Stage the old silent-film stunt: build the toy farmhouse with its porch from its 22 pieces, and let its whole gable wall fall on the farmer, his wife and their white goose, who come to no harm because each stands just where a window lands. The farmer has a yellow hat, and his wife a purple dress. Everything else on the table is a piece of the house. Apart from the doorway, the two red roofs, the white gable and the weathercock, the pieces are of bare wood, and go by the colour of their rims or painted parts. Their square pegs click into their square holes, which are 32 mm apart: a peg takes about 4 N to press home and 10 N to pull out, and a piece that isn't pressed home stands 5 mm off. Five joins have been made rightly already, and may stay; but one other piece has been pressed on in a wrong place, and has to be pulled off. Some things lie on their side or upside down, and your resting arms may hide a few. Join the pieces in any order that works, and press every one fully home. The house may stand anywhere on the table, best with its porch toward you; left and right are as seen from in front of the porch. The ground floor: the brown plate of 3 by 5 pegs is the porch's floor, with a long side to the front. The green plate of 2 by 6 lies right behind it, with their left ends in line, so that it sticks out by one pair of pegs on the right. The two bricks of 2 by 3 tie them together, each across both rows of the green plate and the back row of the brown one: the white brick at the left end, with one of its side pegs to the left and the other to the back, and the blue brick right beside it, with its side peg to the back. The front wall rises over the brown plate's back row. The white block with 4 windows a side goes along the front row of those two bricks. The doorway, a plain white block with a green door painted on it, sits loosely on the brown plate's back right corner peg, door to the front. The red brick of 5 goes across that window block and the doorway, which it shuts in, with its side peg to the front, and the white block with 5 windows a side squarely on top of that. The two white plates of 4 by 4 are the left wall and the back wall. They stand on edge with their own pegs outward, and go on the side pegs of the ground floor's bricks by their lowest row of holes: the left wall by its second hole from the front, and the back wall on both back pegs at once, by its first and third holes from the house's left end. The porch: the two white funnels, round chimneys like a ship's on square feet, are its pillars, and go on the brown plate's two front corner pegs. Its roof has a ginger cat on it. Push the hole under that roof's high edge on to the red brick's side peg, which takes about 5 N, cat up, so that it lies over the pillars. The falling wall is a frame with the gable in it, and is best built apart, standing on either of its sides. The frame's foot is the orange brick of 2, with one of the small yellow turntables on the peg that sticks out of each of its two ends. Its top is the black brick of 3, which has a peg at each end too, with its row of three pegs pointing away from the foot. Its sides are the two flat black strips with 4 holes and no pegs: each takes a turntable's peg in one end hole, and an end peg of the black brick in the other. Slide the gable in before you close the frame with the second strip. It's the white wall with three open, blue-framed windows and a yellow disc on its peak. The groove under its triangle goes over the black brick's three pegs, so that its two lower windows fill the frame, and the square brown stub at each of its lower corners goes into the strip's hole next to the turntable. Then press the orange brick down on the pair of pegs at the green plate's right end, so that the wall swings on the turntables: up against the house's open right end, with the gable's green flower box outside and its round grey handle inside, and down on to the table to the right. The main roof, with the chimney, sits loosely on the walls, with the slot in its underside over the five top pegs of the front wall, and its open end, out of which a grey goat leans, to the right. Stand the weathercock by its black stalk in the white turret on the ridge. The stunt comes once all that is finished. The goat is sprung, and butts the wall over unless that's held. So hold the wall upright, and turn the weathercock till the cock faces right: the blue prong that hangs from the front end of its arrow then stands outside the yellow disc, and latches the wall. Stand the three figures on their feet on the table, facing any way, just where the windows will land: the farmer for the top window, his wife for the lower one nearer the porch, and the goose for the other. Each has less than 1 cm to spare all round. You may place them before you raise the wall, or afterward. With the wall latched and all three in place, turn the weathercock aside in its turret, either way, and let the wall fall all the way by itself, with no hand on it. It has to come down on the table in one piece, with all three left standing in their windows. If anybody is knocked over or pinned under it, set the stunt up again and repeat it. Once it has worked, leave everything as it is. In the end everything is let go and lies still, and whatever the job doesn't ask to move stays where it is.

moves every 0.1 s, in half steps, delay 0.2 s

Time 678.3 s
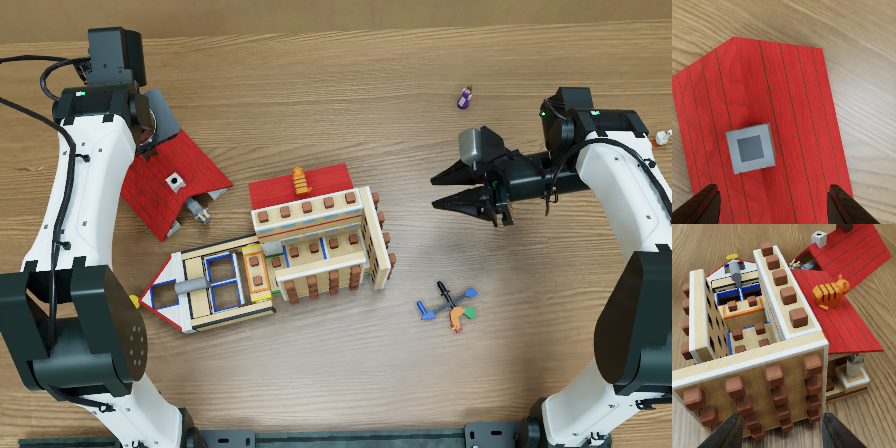C570 R531672324408538498501508600034 L426685353478589539584497554043

R481498499504494512500 L486528492501476509500
R486502498501496509500 L490520492500488504500
R486498498499498508500 L493516491499496502500
R486498496499498508500 L496514490
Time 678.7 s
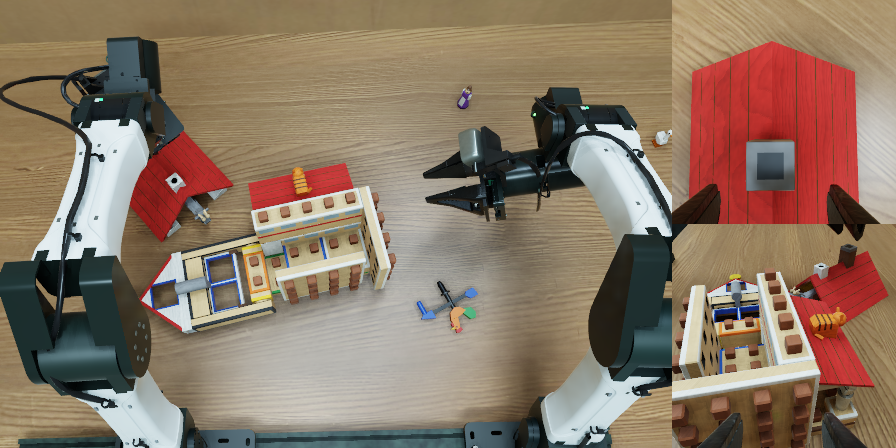C570 R529671325405531497497500600034 L424689353468587538574498567043

R486498496497498507500 L499512491
R486496496497498507500 L501510492
R486494498497498507500 L501510492
R486494498499498508500 L501510492
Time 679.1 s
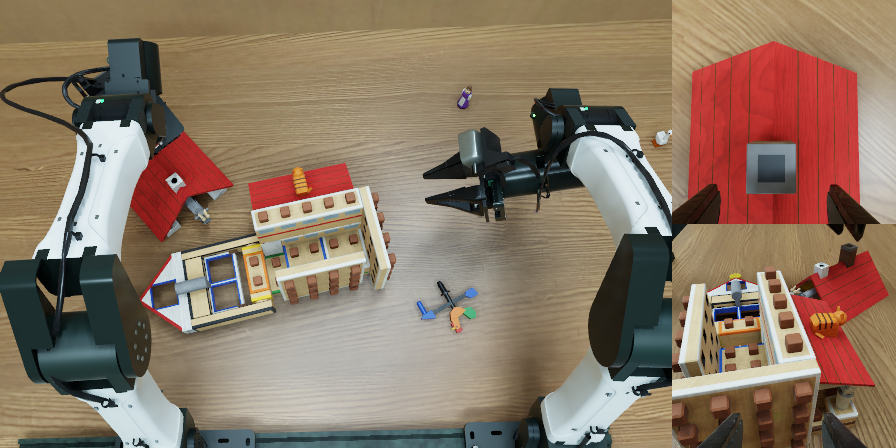C570 R529671325405531497497500600034 L424690353468587537574499567043

R486494498499498508500 L501510492
R487494499497498507500 L501510492
R486494496496498509500 L500506494
R486494496496498509500
R487494499497498507500
R486494498497498507500 L499496497
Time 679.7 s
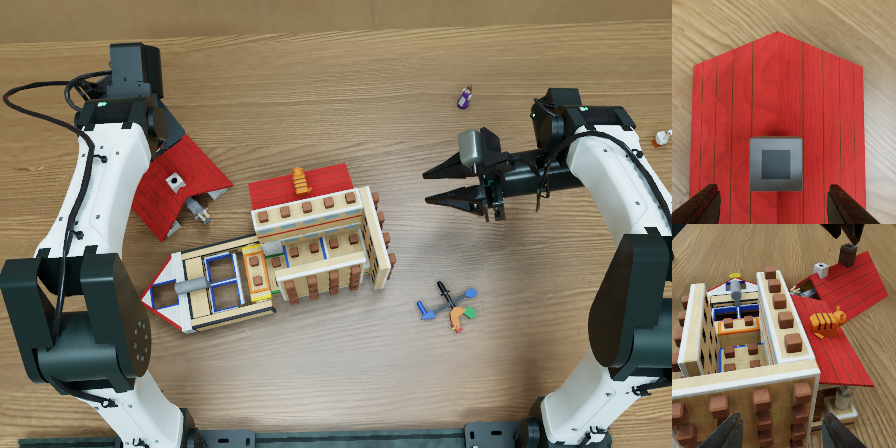C570 R529671325405531497497499600034 L424691352468587536574499567043

R487494499499498508500 L498496499
R486494496496498509500 L498494499
R486494496496498509500 L498492499
R487494499497498507500 L498492499
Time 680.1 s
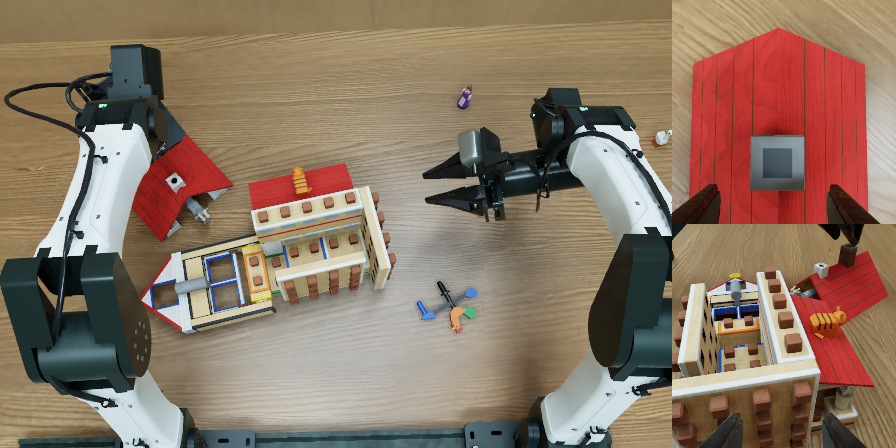C570 R529671325405531497497499600034 L424692352468587536574500567043

R487494499497498507500 L498492499
R487494499499498508500 L496492498
R487496499499498508500 L496492498
R486496498497498507500 L498492499
R486494496496498509500 L498492499
R486494496496498509500 L497492501
R486494496497498507500 L497492501
R487494499497498507500 L497492501
R486494496496498509500 L500492500
R488494497497498507500 L500492500
R487494499499498508500 L497498503
R487496499499498508500 L496504505
R487496499497498507500 L492518510
R486494496496498509500 L491528511
R486494496496498509500 L492532508
R487494499497498507500 L490540504494498500500
